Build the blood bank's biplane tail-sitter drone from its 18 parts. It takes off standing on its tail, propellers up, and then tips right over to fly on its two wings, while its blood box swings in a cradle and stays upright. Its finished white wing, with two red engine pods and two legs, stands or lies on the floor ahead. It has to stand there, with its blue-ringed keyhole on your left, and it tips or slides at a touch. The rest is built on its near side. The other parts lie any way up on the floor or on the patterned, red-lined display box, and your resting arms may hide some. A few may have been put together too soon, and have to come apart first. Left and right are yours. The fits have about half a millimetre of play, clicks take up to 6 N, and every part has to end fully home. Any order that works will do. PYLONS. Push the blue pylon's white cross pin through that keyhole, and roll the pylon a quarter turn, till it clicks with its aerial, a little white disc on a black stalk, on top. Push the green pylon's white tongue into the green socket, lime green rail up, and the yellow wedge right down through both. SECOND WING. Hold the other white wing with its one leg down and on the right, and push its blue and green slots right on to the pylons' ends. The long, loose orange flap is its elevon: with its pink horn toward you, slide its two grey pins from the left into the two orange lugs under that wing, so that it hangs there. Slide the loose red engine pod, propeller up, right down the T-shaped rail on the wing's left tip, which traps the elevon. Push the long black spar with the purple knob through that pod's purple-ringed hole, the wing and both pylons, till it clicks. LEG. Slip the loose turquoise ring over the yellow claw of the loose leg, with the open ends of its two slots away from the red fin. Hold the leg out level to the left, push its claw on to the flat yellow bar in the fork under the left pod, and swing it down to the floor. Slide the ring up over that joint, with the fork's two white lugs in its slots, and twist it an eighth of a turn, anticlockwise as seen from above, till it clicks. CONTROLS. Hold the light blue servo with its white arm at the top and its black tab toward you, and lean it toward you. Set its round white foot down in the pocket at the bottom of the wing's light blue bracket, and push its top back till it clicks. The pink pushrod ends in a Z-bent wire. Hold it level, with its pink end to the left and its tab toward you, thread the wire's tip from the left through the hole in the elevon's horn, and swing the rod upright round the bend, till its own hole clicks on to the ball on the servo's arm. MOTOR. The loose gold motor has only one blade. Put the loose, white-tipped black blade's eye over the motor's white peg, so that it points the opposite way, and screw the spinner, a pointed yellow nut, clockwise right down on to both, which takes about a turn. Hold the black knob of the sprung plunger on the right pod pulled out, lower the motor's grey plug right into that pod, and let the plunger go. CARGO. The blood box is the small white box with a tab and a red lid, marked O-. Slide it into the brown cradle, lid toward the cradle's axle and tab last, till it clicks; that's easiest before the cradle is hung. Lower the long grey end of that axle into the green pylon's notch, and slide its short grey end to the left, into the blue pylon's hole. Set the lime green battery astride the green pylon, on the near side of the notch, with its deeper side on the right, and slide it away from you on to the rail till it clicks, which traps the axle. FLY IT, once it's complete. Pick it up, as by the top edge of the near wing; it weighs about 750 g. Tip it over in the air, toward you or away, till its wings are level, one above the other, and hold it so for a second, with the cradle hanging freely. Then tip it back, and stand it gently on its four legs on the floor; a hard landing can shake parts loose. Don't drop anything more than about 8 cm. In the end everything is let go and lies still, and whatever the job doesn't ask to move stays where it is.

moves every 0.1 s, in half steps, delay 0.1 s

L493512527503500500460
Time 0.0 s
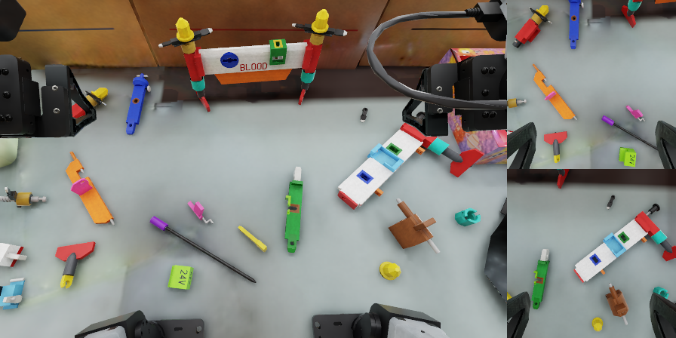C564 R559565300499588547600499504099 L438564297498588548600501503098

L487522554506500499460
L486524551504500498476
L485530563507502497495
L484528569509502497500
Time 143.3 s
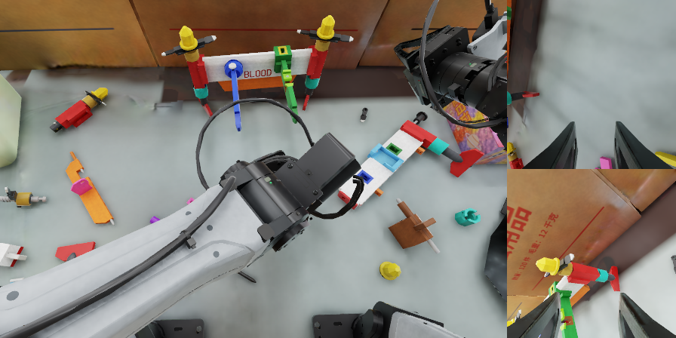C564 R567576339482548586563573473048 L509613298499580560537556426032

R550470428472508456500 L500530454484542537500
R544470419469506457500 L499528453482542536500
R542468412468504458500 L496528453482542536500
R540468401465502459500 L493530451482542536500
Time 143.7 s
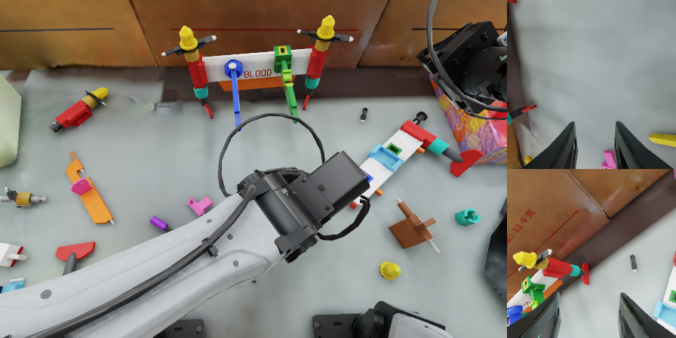C564 R573573331495561579576554463048 L510617292497584554511554417032

R537468394465500459500 L493530451482542536500
R526476418475500470500 L492520463486530527500
R520478416473498472500 L491520464486530527500
R519478411471498472500 L489518463486532527500
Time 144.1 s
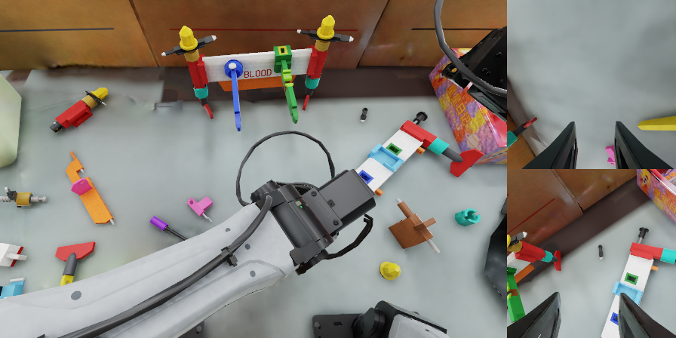C564 R576569319506571570584534458048 L511621286495587549487548414032

R518474422476498476500 L490516466487528522500
R517468412476498476500 L488518462486528524500
R514470403474496474500 L486518461486530527500
R511472410474496477500 L486518464487528525500
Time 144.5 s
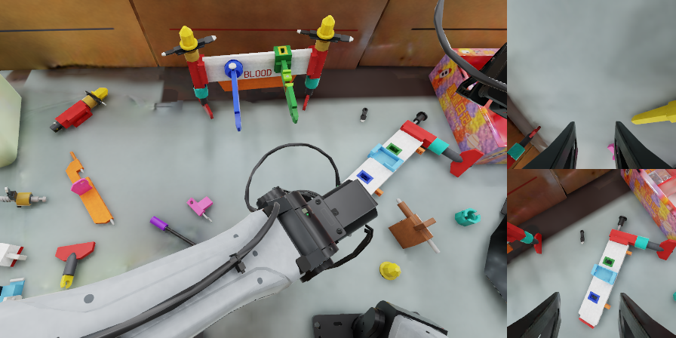C564 R578568310512579560588519457048 L511623282493588546471543414032

R509474414476496478500 L484520460485532529500
R507476417477496481500 L481520457483534532500
R507482437482498487500 L482520453480540535500
R505484455490500490500 L478520451478542536500
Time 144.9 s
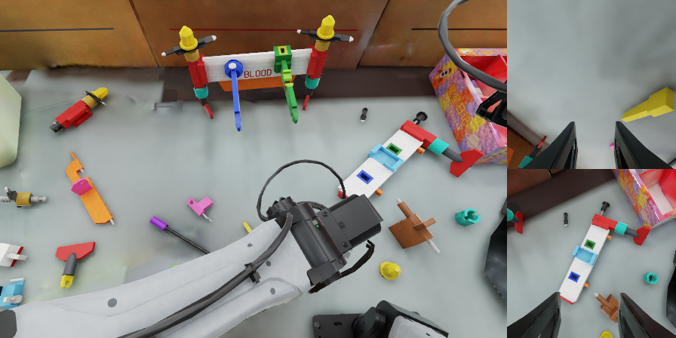C564 R579565299518584551591505460048 L510626278490590543452533419032

R505486472495502494500 L477518452479542534500
R504486481 L476514454480540532500
R504484483 L476512461483530527500
R504482488502504497500 L475510466484526526500
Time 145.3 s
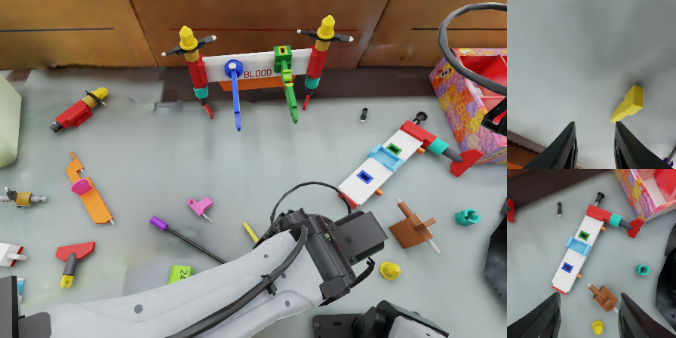C564 R579566296519586548592502461048 L509628273486591539435521427032

R504484491 L475508470486522524500
R503490492 L476508468487522522500
R501496496 L477506470488520521500
L476506471488520521500
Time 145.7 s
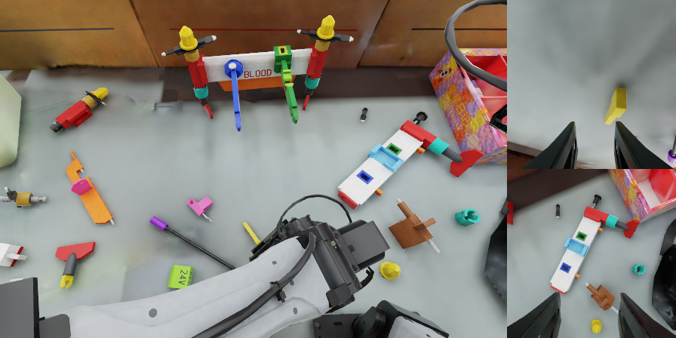C564 R579563295521585548591501460048 L508629269483592536425512435032

L473506472487520522500
L474506474488514521500
L476504478490510515500
L478500482492506511500
